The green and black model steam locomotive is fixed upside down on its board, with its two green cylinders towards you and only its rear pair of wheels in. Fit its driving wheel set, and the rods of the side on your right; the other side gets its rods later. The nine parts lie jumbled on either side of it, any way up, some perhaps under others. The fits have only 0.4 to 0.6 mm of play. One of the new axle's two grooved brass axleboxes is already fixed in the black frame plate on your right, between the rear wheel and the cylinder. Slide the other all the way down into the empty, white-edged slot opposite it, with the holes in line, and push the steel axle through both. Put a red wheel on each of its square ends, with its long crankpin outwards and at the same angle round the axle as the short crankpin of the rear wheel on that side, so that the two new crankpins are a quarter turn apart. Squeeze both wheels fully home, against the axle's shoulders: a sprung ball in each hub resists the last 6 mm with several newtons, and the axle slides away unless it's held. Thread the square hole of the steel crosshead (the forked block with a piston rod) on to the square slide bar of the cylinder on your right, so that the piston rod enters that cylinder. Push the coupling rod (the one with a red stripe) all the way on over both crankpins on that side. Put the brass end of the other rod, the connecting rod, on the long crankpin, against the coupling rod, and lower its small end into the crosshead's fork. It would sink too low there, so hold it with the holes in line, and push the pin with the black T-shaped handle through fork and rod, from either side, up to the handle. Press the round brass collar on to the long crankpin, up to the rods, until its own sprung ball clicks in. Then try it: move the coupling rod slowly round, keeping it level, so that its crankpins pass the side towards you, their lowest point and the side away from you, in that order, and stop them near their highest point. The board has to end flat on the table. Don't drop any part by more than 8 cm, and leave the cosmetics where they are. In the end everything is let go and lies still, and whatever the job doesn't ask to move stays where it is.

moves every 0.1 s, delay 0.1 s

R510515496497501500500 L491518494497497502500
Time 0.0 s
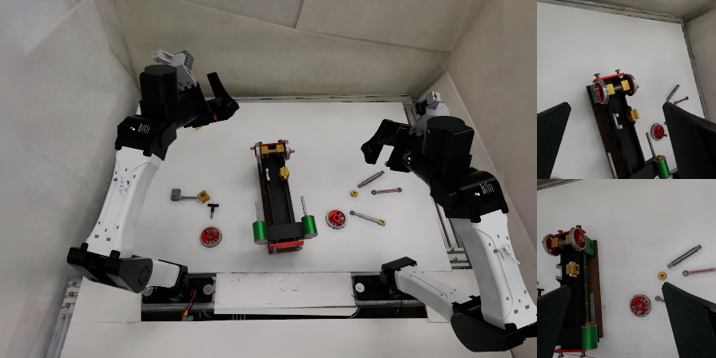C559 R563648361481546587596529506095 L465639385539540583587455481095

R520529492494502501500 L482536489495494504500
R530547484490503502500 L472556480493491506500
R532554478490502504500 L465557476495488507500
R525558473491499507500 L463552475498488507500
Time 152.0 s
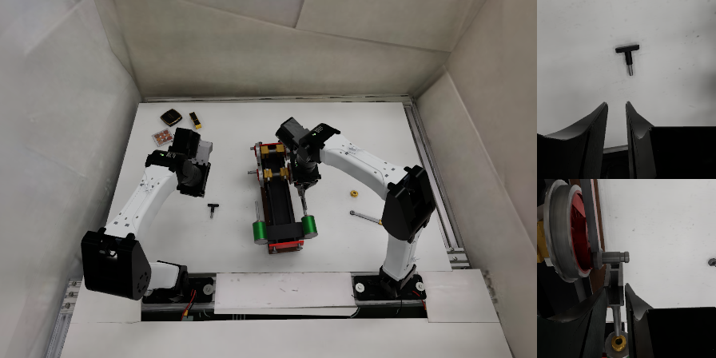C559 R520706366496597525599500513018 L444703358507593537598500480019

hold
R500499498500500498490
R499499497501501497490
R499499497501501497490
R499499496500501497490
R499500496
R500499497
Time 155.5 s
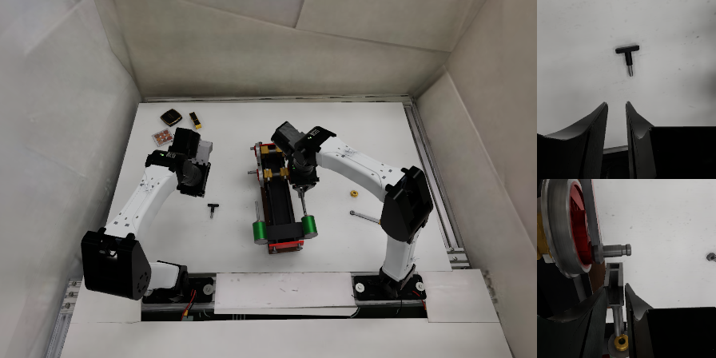C559 R520706365501596528599496511018 L444703359507592537598500480019

R504500488
R504499488
R504498488
R503499487
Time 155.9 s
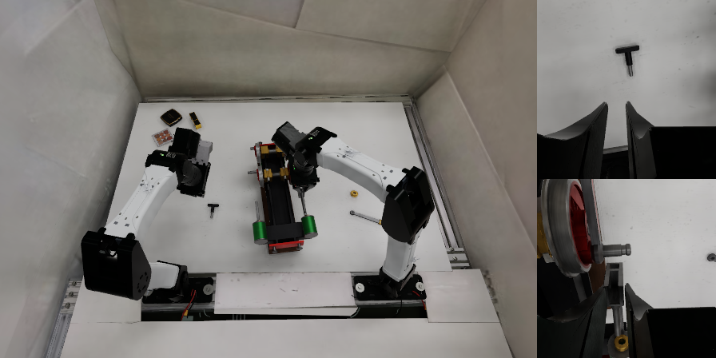C559 R520706365501596528599496511018 L444703359507592537598500480019

R502499487497499501490
R502499487497499501490
R502499487497499501490
R502499487497499501490
R502499487497499501490
R500500500500500500490
R500500500
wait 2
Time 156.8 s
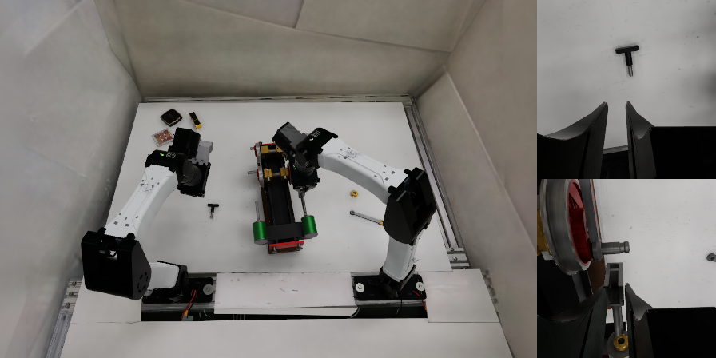C559 R520706364500596529599496511018 L444703359507592537598500480019

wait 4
R500501501497500500490
R500501501496500501490
R500500501496500501490
R500501503
R499500506
R498499507
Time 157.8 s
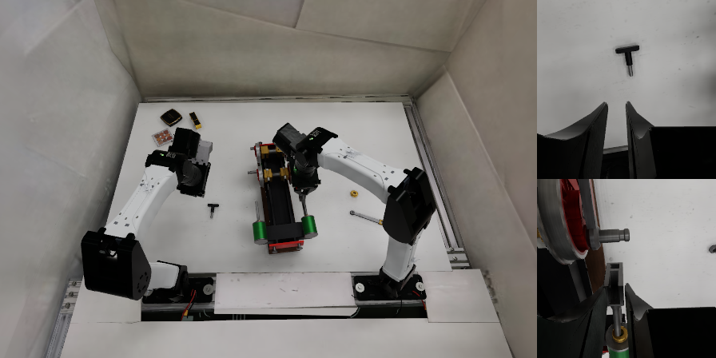C559 R521706361500597524599497511018 L444703359507592537598500480019

R497500505
R497500504
R498501503
R498501503
R499502503
R501502503
R501502502
R502501502
R501500501
hold
R500500500
R499499499
R499500498
R498500498
R500501498
R501501499
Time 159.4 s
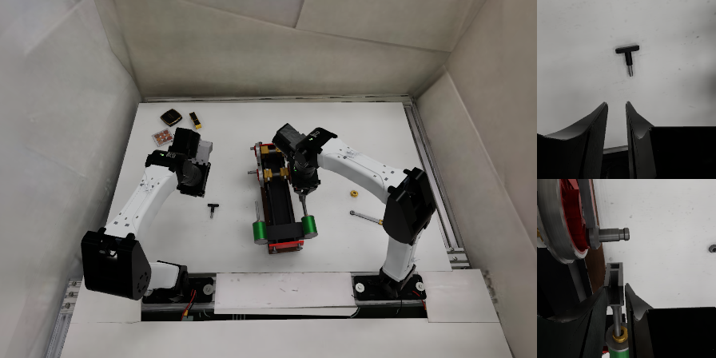C559 R521706361501597524599496511018 L444703359507592537598500480019

hold
hold
R501501498
R501501498
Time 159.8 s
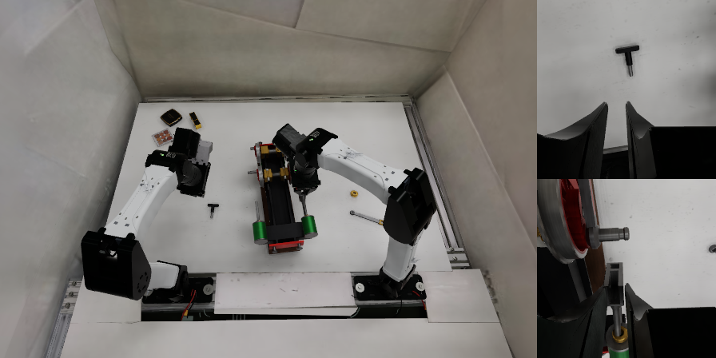C559 R521706361500597525599497511018 L444703359507592537598500480019

R500500500
hold
hold
hold
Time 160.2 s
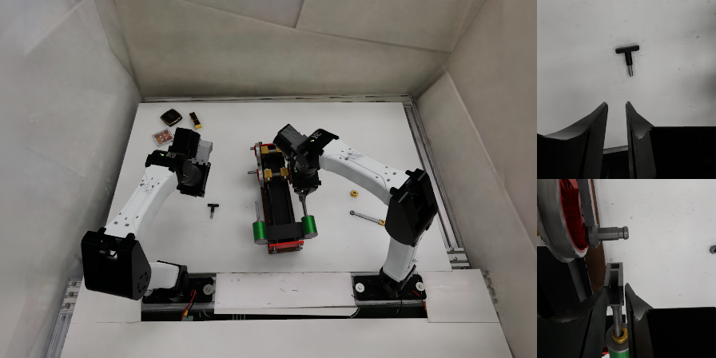C559 R521706361500597526599497511018 L444703359507592537598500480019

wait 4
R500500497
R499500495
R499500494
R499500491
R500500488
R500500488
R500500486
R500500483
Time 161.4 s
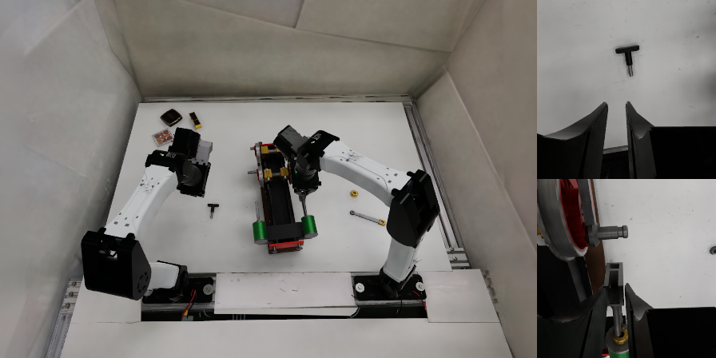C559 R521706361500596528599497510018 L444703359507592537598500480019

R500501482
R501501479497499499490
R501501477496499499490
R501501476495499499490
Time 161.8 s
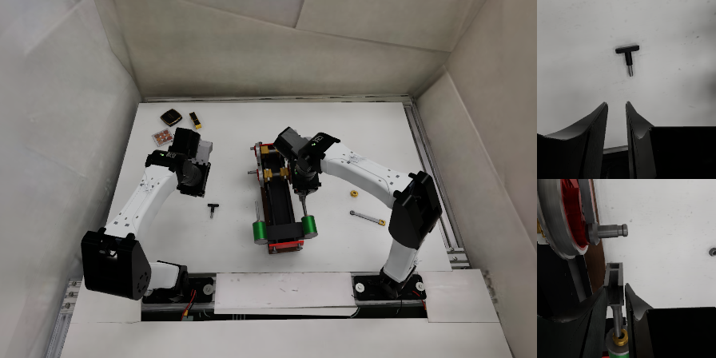C559 R521706361500595531599497510018 L444703359507592537598500480019

R502501473494499500490
R500500500500500500490
hold
hold
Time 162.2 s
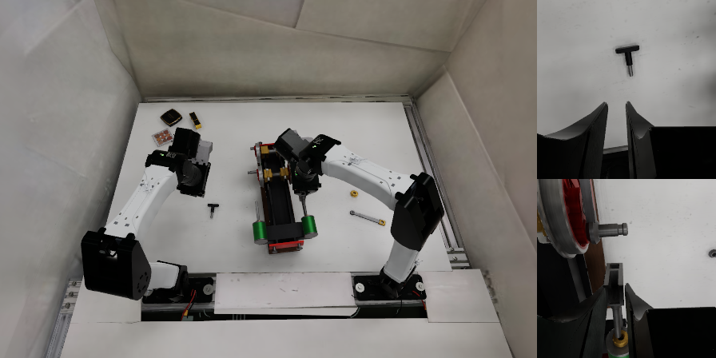C559 R521705361500595533599497510018 L444703359507592537598500480019

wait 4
R499500499
hold
R499501499
R500501500
